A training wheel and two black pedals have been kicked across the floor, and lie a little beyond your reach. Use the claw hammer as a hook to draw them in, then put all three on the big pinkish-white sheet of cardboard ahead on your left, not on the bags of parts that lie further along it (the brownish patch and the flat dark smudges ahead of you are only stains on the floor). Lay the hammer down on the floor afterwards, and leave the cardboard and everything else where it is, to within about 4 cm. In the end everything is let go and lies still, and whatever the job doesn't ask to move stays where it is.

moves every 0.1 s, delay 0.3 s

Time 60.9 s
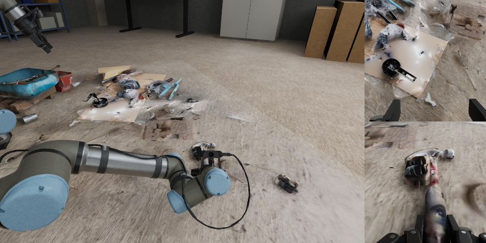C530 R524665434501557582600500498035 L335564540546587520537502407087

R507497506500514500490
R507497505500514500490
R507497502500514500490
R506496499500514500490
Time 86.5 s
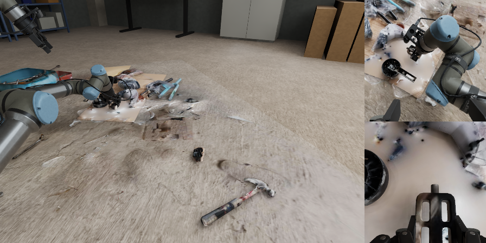C530 R388659584505588547599500490051 L335564540546587520537502407087

hold
hold
hold
hold
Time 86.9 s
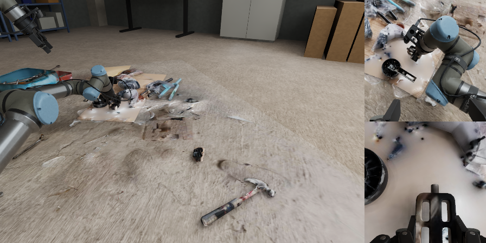C530 R388660583505589546599500490051 L335564540546587520537502407087

R500505500
R500510500
R500510500
R500510500
R500510500
R500510500
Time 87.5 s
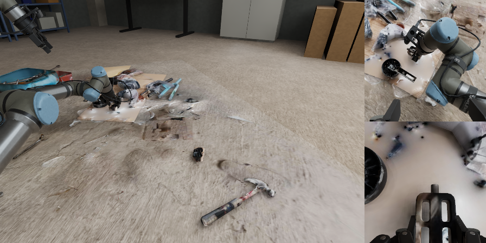C530 R388662584505588546599500490051 L335564540546587520537502407087

R500508500
R500505500500500500537
R500504500500500500537
R500503499500500500537
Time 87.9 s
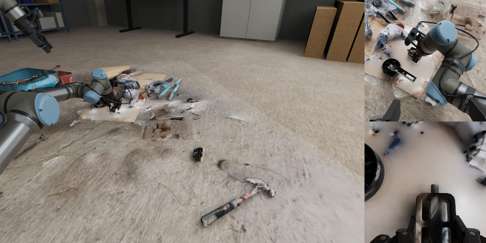C530 R388665584505588546599500490051 L335564540546587520537502407087

R500503499500500500529
R499500499500500500518
R499494499500500500507
R499488498
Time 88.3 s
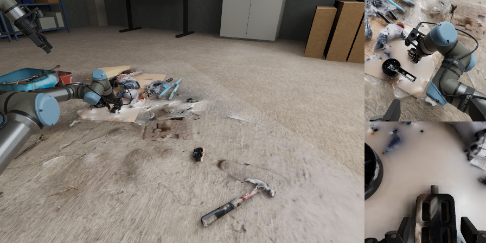C530 R388667583505589546599500490081 L335564540546587520537502407087

R499483497
R499482496
R499482496
R500485497
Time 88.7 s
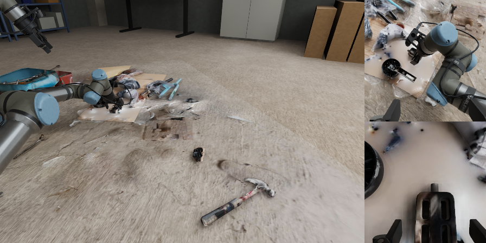C530 R388664583505589546599500490088 L335564540546587520537502407087

R500487498
R500493499
R500495499
R500497500
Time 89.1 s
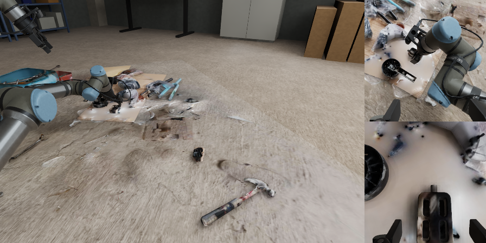C530 R387659582505589546599500490088 L335564540546587520537502407087

R500497500
R500497500
R500497500
R500498500
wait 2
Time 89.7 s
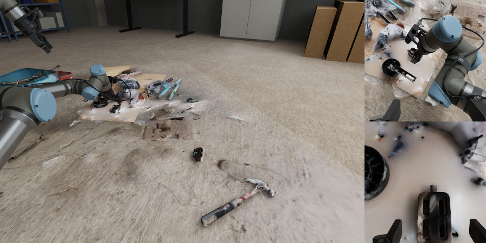C530 R387658581505589546599500490088 L335564540546587520537502407087

R511499496
R543499482
R588499461499502500500
R630500435498503500500
R593501451
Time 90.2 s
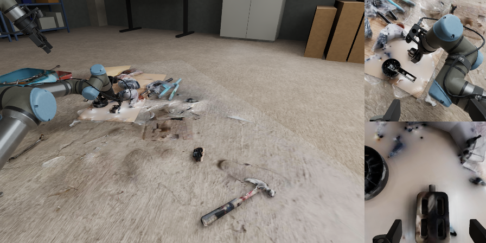C530 R392658580505588546599500490088 L335564540546587520537502407087

R606500434499502500500
R627499409499502500500
R613499418
R608499407500502500500
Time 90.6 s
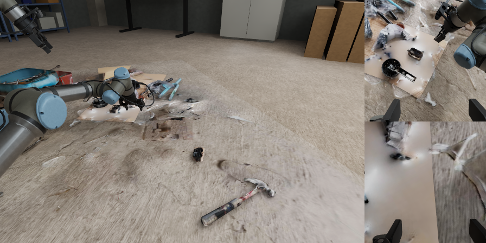C530 R428658561506589545599500487088 L335564540546587520537502407087

R614498385501503500500
R601499396500503500500
R584498397500503500500
R579497389501503500500
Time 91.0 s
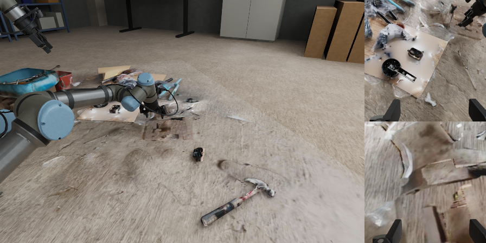C530 R476657522507589544599500484088 L335564540546587520537502407087

R570499401
R551498417501502500500
R540499428501501500500
R539500426
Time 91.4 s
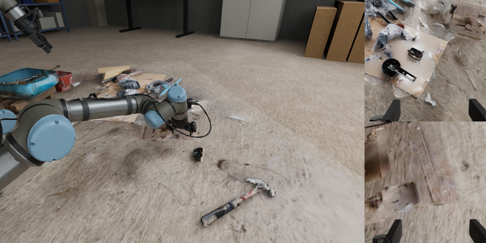C530 R506656482509589545598500480088 L335564540546587520537502407087

R516500468
R503501493
hold
hold
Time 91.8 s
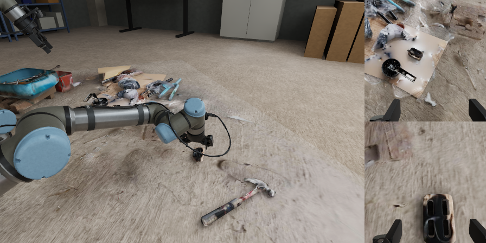C530 R517656462510588546598500479088 L335564540546587520537502407087

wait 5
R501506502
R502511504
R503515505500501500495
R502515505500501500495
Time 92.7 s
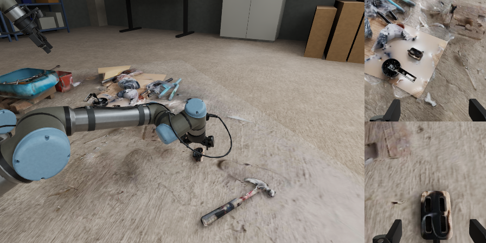C530 R517656462510588546598500479088 L335564540546587520537502407087

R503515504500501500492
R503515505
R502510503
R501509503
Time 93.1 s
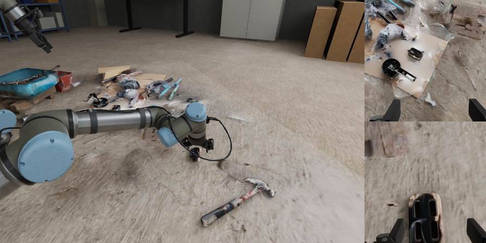C530 R518661463510588546598500478083 L335564540546587520537502407087

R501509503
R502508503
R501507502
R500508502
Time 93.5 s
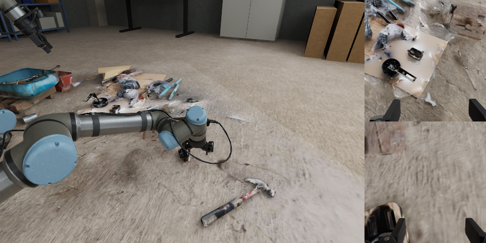C530 R519665464510588546598500478080 L335564540546587520537502407087

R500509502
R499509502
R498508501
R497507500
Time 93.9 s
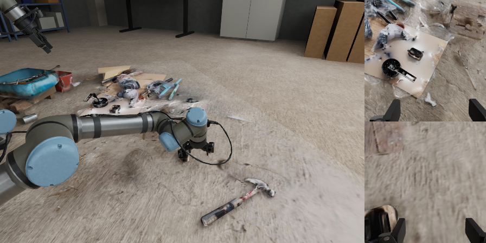C530 R520665465511588546598499478080 L335564540546587520537502407087

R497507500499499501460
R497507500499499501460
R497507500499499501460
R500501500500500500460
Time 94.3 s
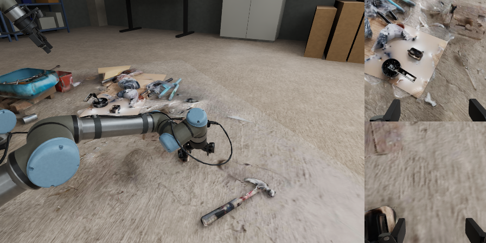C530 R520666465511588546598499478079 L335564540546587520537502407087

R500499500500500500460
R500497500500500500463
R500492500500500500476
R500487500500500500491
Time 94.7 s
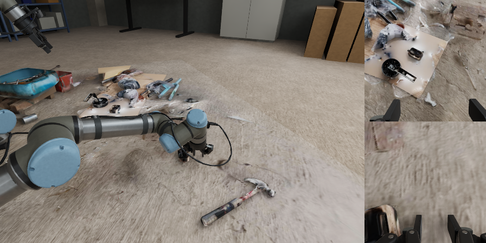C530 R519667465510588546598500479024 L335564540546587520537502407087

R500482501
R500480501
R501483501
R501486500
